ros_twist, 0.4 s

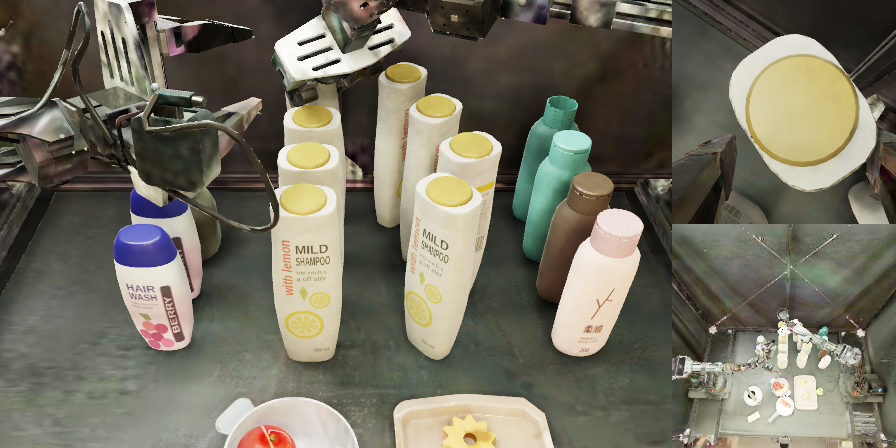R 359 24 196, 48 36 -80, 60 -80 1, 52. L 178 72 320, 67 -73 -12, 20 3 98, 51. Camera -303 -12 577, 75 2 -66, 1 -100 -1

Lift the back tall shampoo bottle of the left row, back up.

right_twist: {linear: {x: -0.002, y: -0.005, z: -0.001}, angular: {x: -0.01, y: -0.02, z: 0.72}}
right_gripper: {position: 0.052}
left_twist: {linear: {x: 0.000, y: 0.000, z: 0.000}, angular: {x: 0.00, y: 0.00, z: 0.00}}
left_gripper: {position: 0.052}
